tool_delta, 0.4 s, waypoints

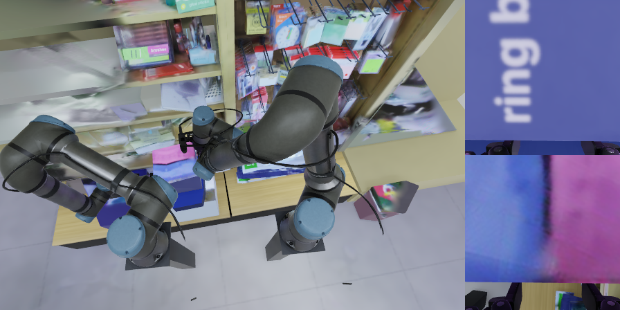R -172 980 502, -19 98 -5, -24 0 97, 60. L -364 1191 462, 98 11 17, 18 0 -98, 60. Camera 1804, -2 88 47, 100 2 0

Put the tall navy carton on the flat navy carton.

R502501501499498501501 L496500500500499500499
